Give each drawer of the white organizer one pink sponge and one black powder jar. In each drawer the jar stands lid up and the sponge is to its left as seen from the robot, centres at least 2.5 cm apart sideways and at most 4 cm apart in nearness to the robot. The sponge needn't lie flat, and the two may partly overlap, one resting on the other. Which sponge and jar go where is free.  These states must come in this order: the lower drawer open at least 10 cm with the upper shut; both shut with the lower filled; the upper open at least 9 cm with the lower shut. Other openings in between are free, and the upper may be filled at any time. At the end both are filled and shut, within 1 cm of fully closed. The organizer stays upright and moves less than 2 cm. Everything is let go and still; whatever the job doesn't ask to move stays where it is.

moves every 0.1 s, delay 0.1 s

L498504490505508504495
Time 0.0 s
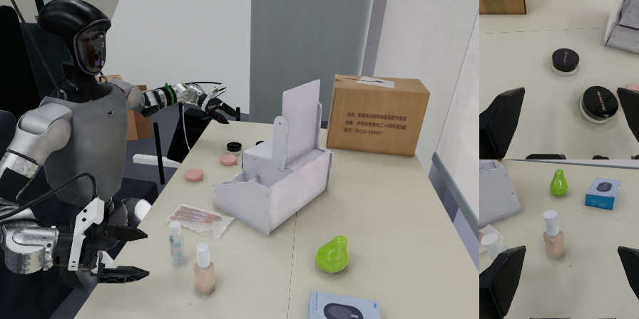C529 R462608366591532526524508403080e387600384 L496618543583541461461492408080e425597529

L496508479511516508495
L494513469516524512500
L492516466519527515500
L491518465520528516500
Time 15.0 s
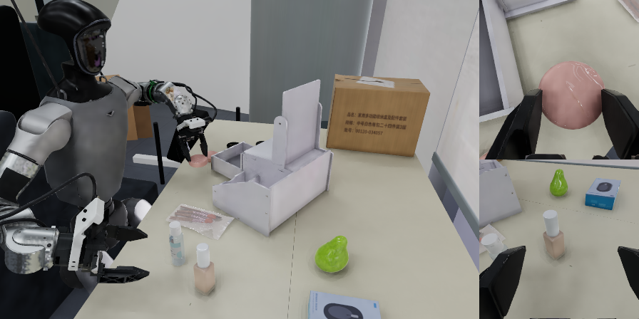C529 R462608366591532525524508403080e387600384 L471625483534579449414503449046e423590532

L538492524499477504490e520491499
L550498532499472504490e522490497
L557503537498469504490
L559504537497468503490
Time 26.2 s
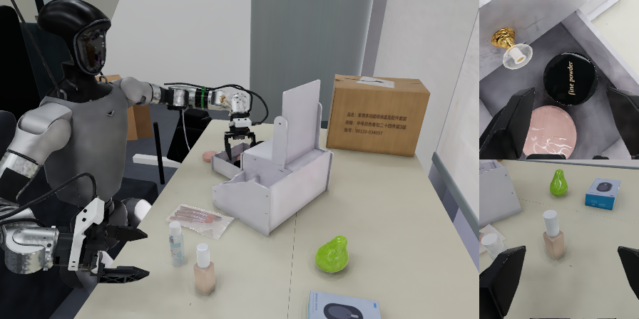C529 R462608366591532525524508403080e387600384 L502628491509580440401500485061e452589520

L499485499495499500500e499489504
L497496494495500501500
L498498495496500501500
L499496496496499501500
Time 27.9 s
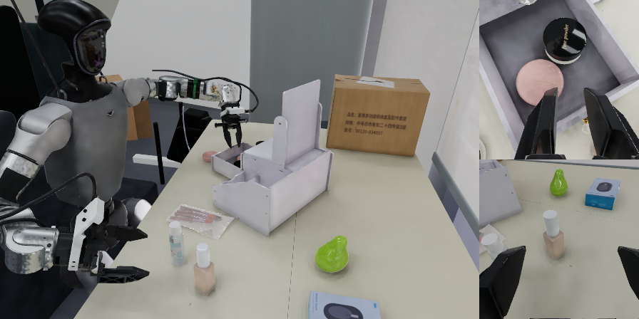C529 R462608366591532525524508403080e387600384 L496626505519574436406496467022e443584527

L498496541488480490500
L503511523491486491500
L504526511493489493500
L507528498496493496500
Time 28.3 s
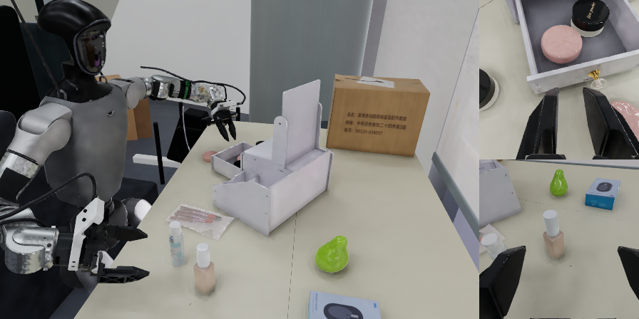C529 R462608366591532525524508403080e387600384 L495627517540562433415498448021e437585530

L508524495500495499500
L512515489501497500500
L514513485502497501500
L521510476501497501500
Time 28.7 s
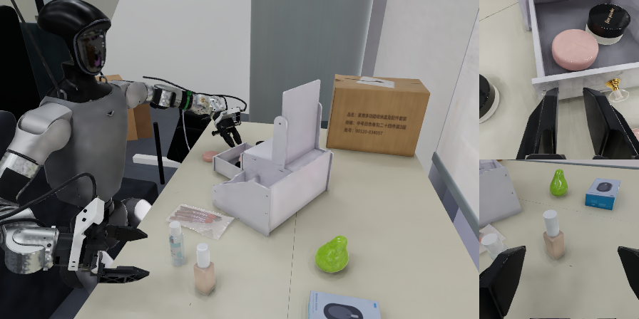C529 R462608366591532525524508403080e387600384 L499631514549555432419499441021e438591528

L528509469500496500500
L532510465499496500500
L532511465500495500500
L527511471501496500500
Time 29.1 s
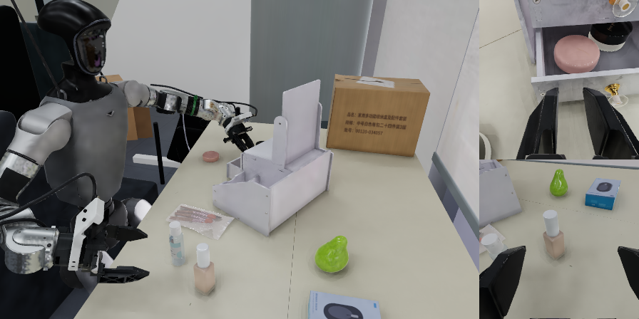C529 R462608366591532525524508403080e387600384 L512631502555549433424498436021e444594523

L522511477502497500500
L516511484503499501500
L512511487505500501500
L505510493505501502500
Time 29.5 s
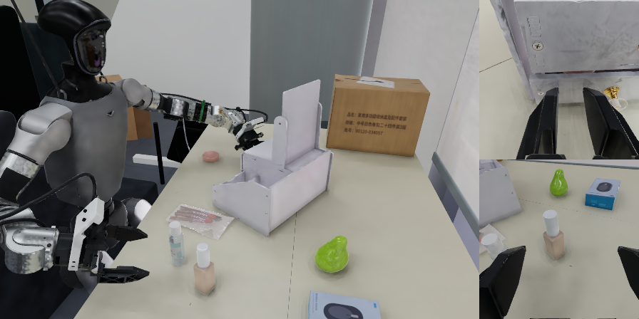C529 R462608366591532525524508403080e387600384 L521631493560545434427497432021e450597517

L500509496505502502500
L491502507505503501500
L484496516505503501500
L477484515503503502509
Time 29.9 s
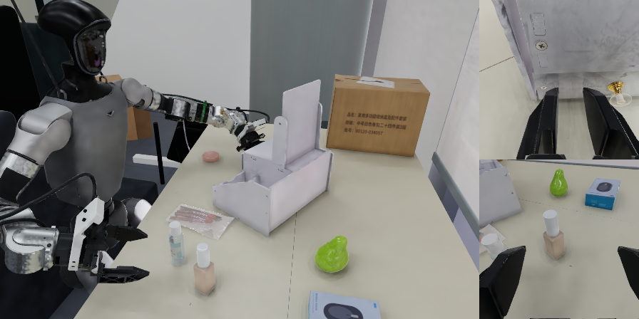C529 R462608366591532525524508403080e387600384 L521632495559549436427498431021e450596517

L476472505499502503509
L474462490496502506506
L473456481495501507500
L477461479495501507500
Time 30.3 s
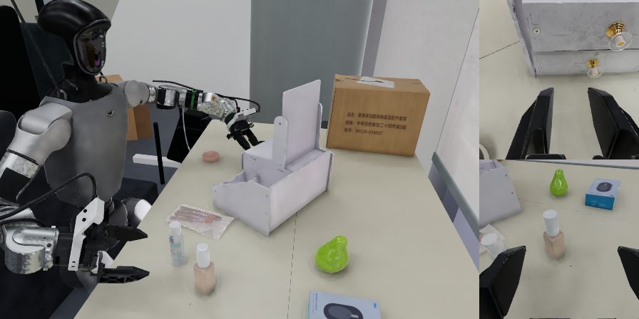C529 R462608366591532525524508403080e387600384 L512624499556554437427495432029e442589526

L481467481495501505500
L491479487496501503500
L496489494e498499501
L501496498e500505500
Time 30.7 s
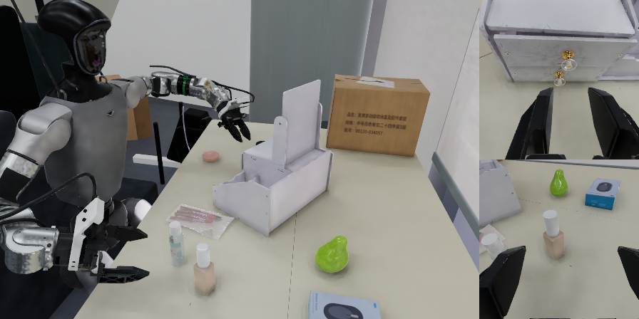C529 R462608366591532525524508403080e387600384 L505615494551555434427488433030e438581530

L501498501
L500501503
L501501503
L501502503
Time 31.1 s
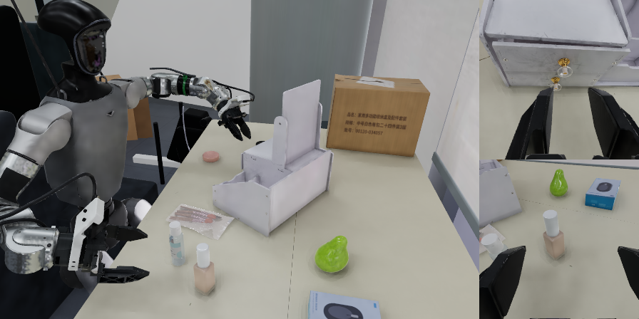C529 R462608366591532525524508403080e387600384 L506614493552553433428485433030e438582530

L501502503
L500502502
hold
hold
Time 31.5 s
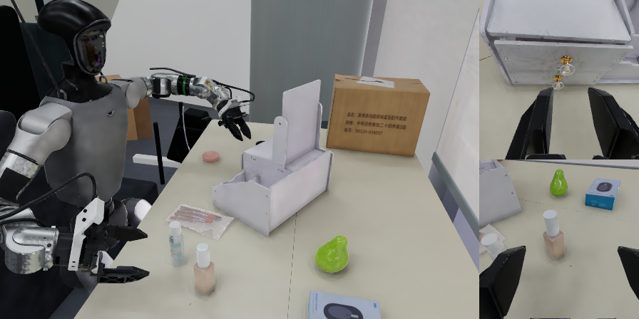C529 R462608366591532525524508403080e387600384 L506614494552554434427487433030e438582530

hold
hold
Le499516498
Le500530494
Le503538489
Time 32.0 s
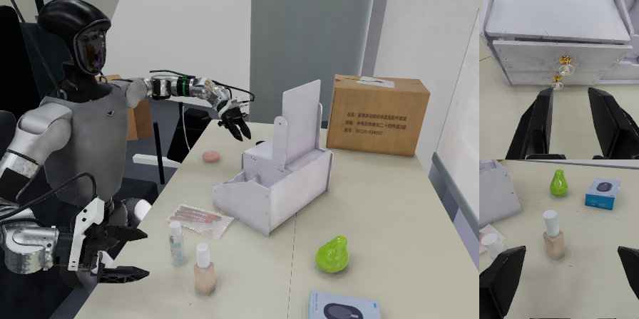C529 R462608366591532525524508403080e387600384 L506614493552554433427487433030e438584530

L502497504e506534486
L501499503
L501500503
hold
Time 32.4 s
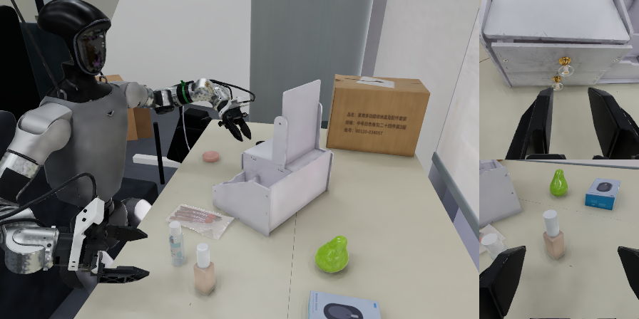C529 R462608366591532525524508403080e387600384 L506614493551554433426488434030e439594526

hold
hold
hold
hold
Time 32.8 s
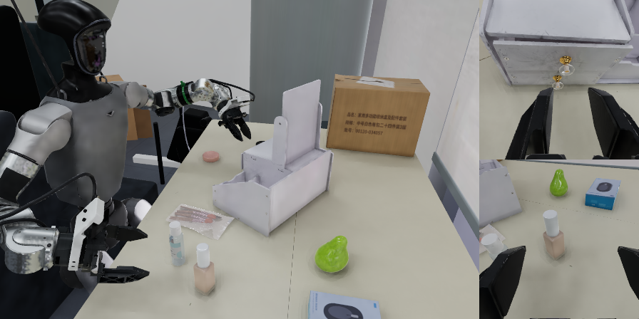C529 R462608366591532525524508403080e387600384 L506614493551554434427487433030e439595526

hold
hold
hold
L506507492
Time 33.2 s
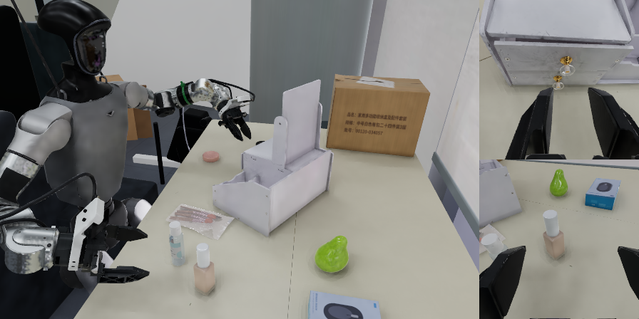C529 R462608366591532525524508403080e387600384 L506614494552554434427487433030e439596525

L512513486
L513518484
L511518487
L509515489
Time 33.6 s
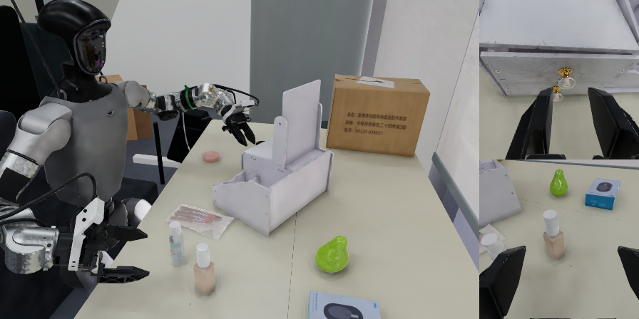C529 R462608366591532525524508403080e387600384 L509617489551553433427486433030e443598522

L509513490
L505510494501500500477
L502506497501500500477
L500502499500500500488
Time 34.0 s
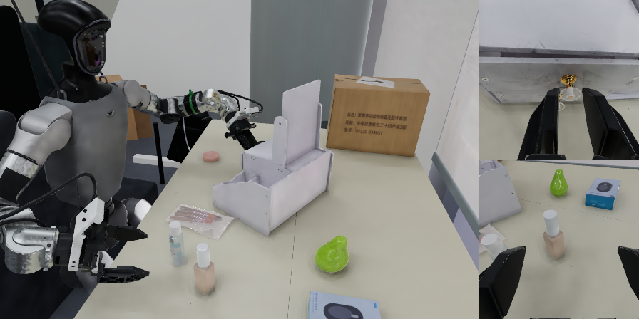C529 R462608366591532525524508403080e387600384 L512620486551554433427487433019e445599520

L500502499500500500490
L500502499500500500490
L500502499500501500490
L492502506
L486502513
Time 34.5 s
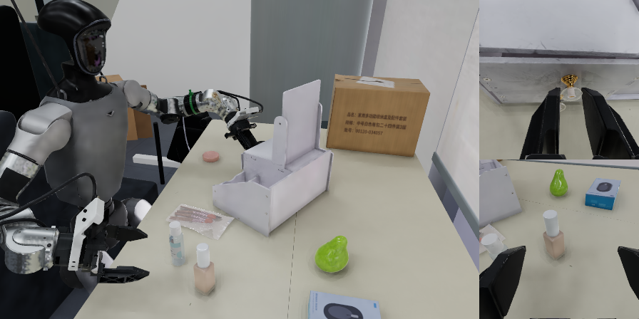C529 R462608366591532525524508403080e387600384 L512620486552554433427487433018e445600520

L474501525
L467501532
L463500537
L464499537498498502490
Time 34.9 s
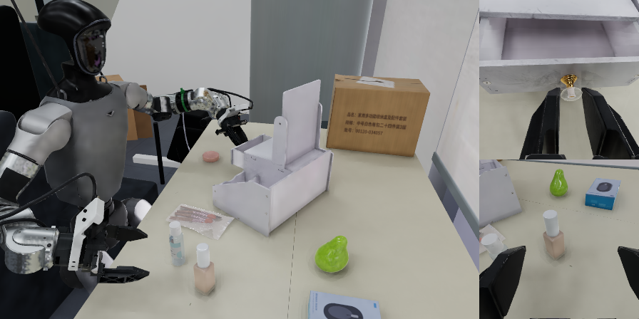C529 R462608366591532525524508403080e387600384 L503620494551553433425490435018e436599525

L470499531498497502490
L477499526498497502490
L487499515498497502490
L495500509497497501490
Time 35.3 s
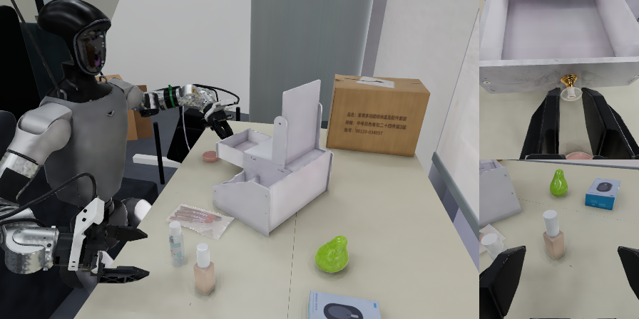C529 R462608366591532525524508403080e387600384 L494620503551554433425490435018e426597529

L499501504497497502514
L499501504498497502511
L499500503498498502507
L499498500
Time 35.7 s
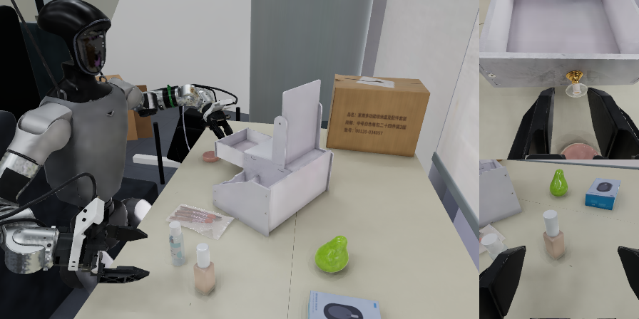C529 R462608366591532525524508403080e387600384 L493621506552555434427489433028e424597529

L496488502
L493479505
L485487509504499502500
L479500511509497504500
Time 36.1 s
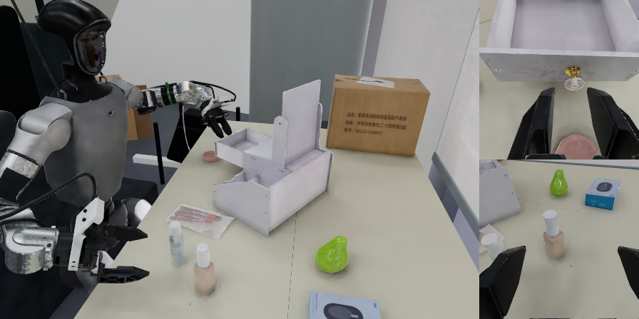C529 R462608366591532525524508403080e387600384 L491619508552556435428488432028e422596530

L468517516516495507500
L462526523521493509500
L465526523521494508540
L474521522519495505540
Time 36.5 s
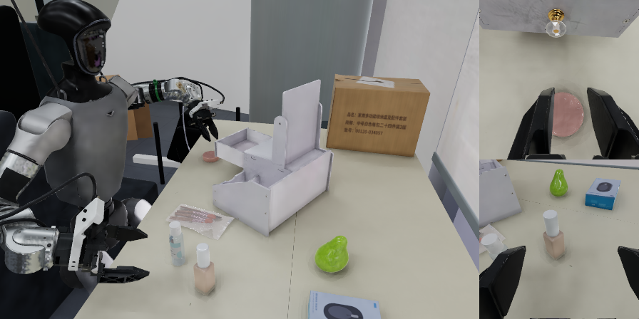C529 R462608366591532525524508403080e387600384 L478625513548570447432491427034e413593531

L487511514512497502534
L495506510507498501515
L499502507504499500505
L499503507504498500500
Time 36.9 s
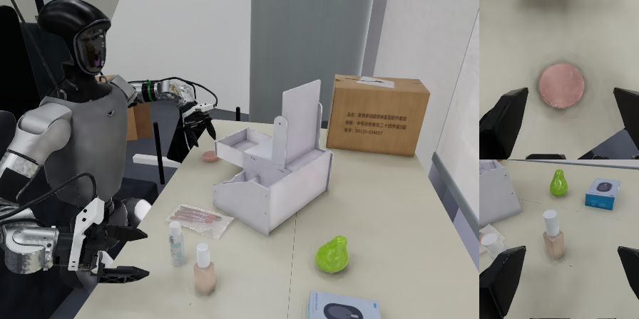C529 R462608366591532525524508403080e387600384 L474628515547577456434497425074e409592531

L499503507504498500500
L499503507504499501500
L499502506
L499501504
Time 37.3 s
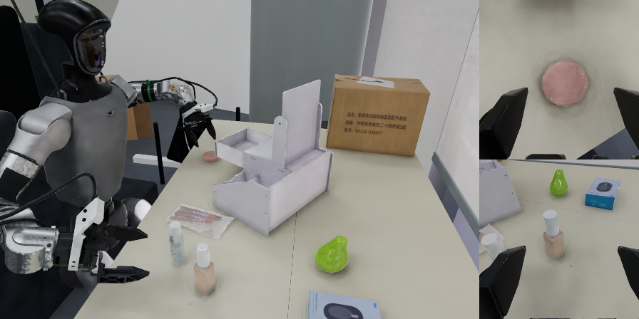C529 R462608366591532525524508403080e387600384 L474629517547578458435499424074e408592531

hold
hold
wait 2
L503511497
L506522494500499500500
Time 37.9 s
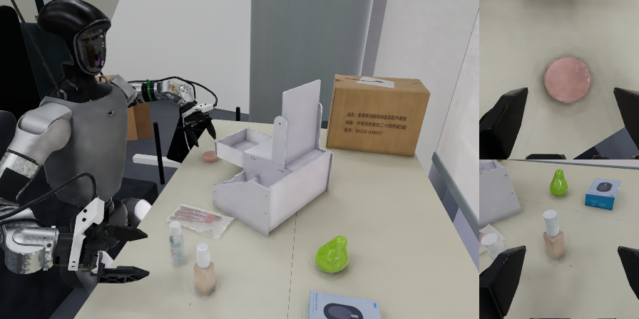C529 R462608366591532525524508403080e387600384 L474629517547578459435499424074e409592531

L508527492
L506526493
L505522494
L505520494
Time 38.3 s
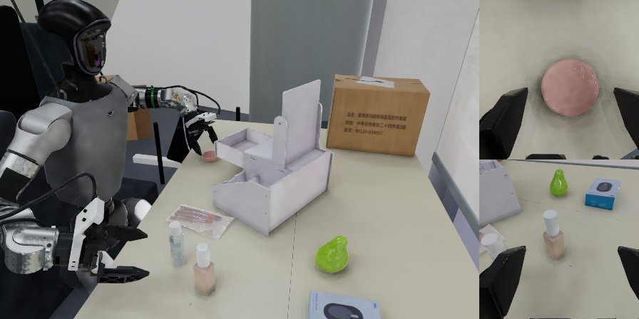C529 R462608366591532525524508403080e387600384 L476637515547579460436499423074e411595530

L503513495499500500460
L501507497499500500460
L500503498500500500473
L501501498500501500490
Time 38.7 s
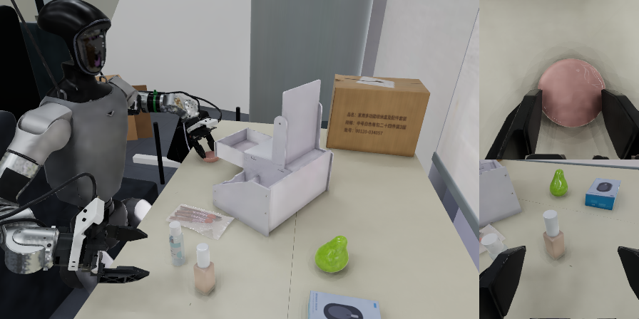C529 R462608366591532525524508403080e387600384 L477640514547579460436499423046e412597529

L501501498500501499490
L501500498499501499490
L501482499
L500466500
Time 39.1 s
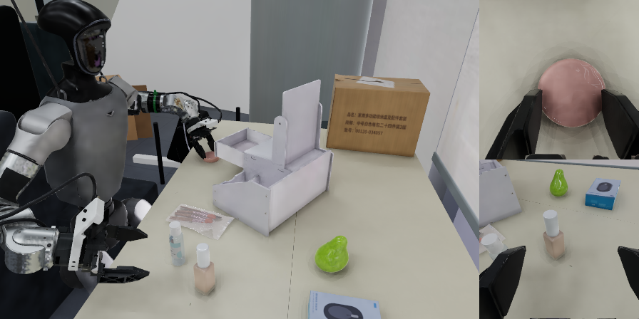C529 R462608366591532525524508403080e387600384 L477641514547579460436500423046e412597529

L506445497499497500490
L511434489496495500490
L513432487495494500490
L512435487495494501490
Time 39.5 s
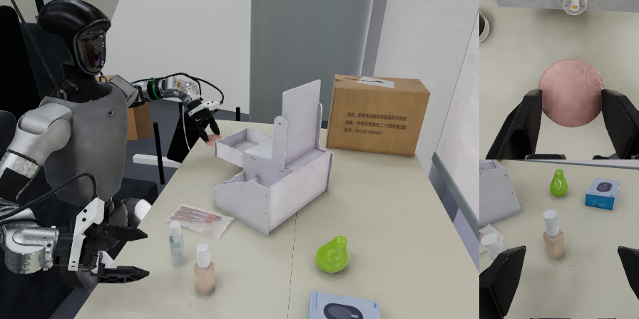C529 R462608366591532525524508403080e387600384 L481623516550580466439504421046e416590532

L517455484495495501490
L521473480495497502490
L528493478494496503490
L532504476496496505490
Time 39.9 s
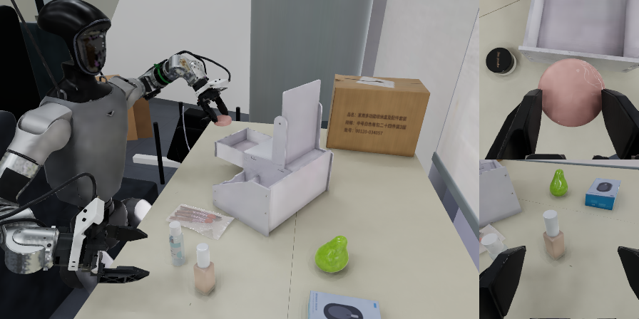C529 R462608366591532525524508403080e387600384 L489606511554577467443505418046e428584532

L532509475496497505490
L529514477498497507490e530482489
L524515480498498507490e524483490
L522512482497498506490
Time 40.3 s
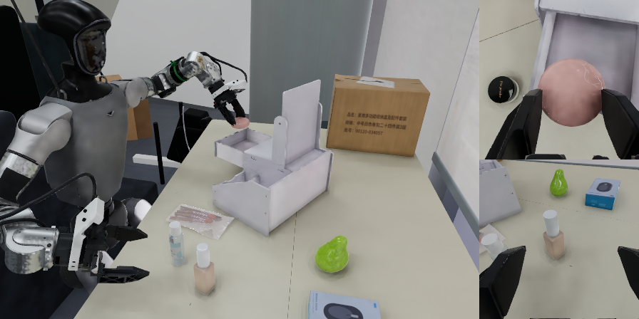C529 R462608366591532525524508403080e387600384 L503606504556577469447505415046e440581529

L511512487496499506490
L502510493497500505490
L497505497498500503490
L499499495
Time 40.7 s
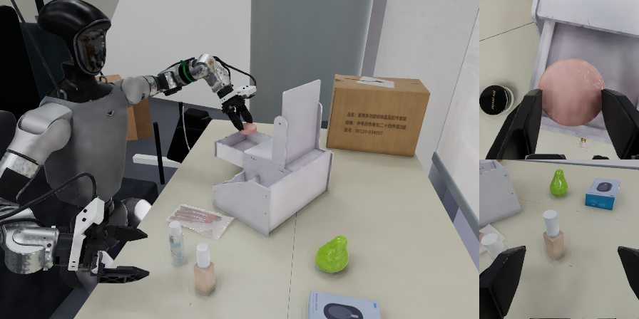C529 R462608366591532525524508403080e387600384 L507609501553579470448502415046e445578526

L500497494
L499497494497501500490
L499497494497501500490
L500497496
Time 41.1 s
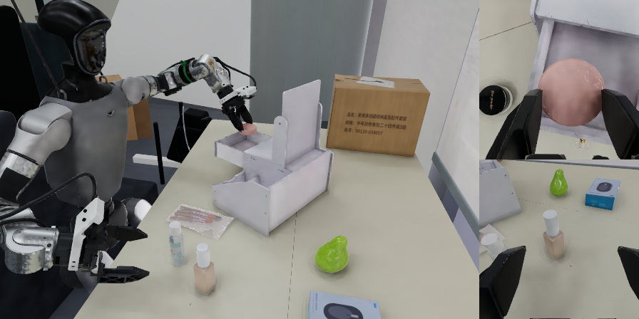C529 R462608366591532525524508403080e387600384 L507609501553579469448501415046e445578526

L500498498
hold
hold
hold
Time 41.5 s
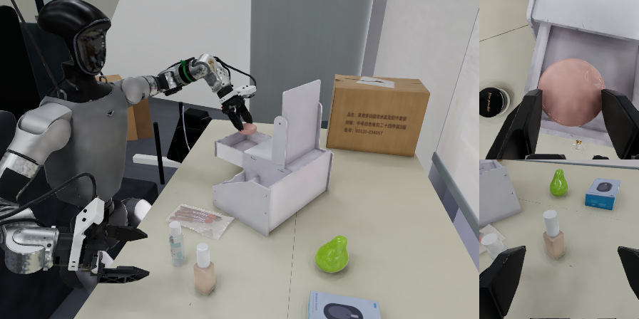C529 R462608366591532525524508403080e387600384 L507608500553579468448500415046e446579526

hold
L502510497500498500490
L505519493500496500490
L505526493
L504526496
L504521499
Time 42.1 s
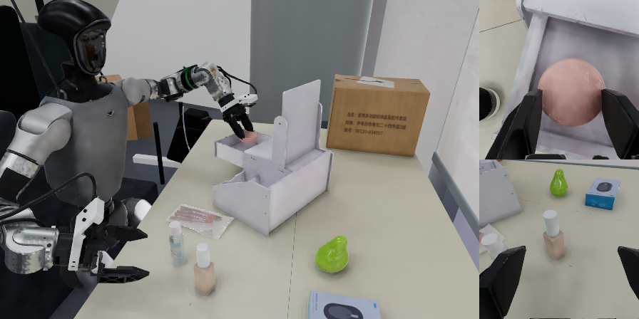C529 R462608366591532525524508403080e387600384 L508616498553579468450498413046e447584525

L505517500
L505509503503500498490
L505505506504499498490
L504501508504499498516
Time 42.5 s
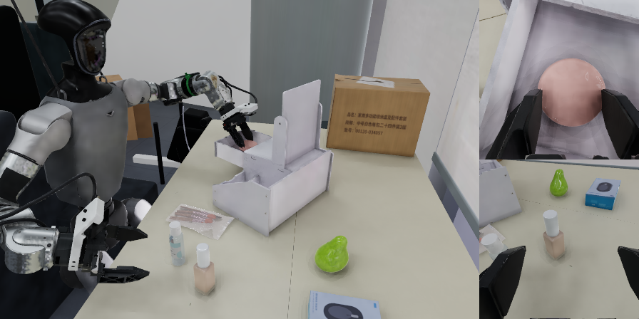C529 R462608366591532525524508403080e387600384 L508621496552579466450496414046e446587525

L504500507504499498516
L504499506504499498511
L504499507504499498500
L500487506503500499500
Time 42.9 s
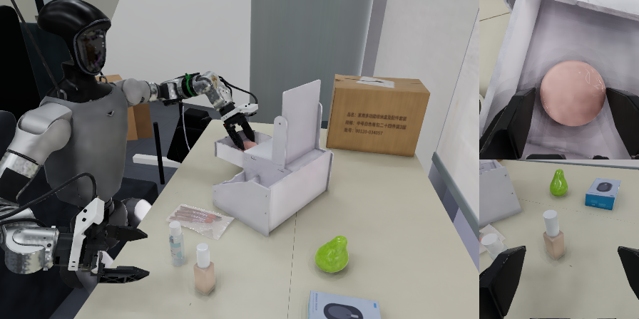C529 R462608366591532525524508403080e387600384 L508621496552579467450497413060e446587525

L496475506
L496466512501498499500
L497466514498498499500
L507478530495494499500e493477506
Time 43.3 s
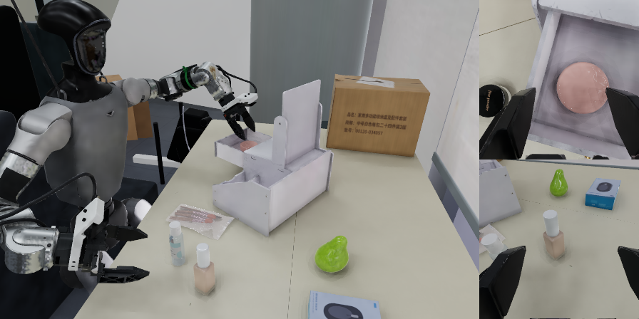C529 R462608366591532525524508403080e387600384 L509614501555579473452504412060e446583526

L517488545495490498500e496483503
L525501558496485496505
L526509565499483495505
L518531557500483495500
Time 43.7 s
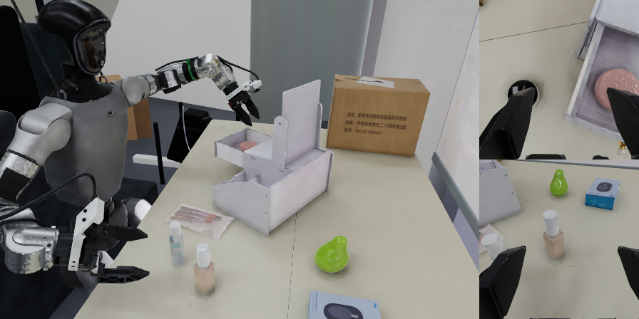C529 R462608366591532525524508403080e387600384 L513608513560576474461499408062e445577527

L511551545500483495500
L506551530500486495500
L508536521499489493500
L506516512499494495500
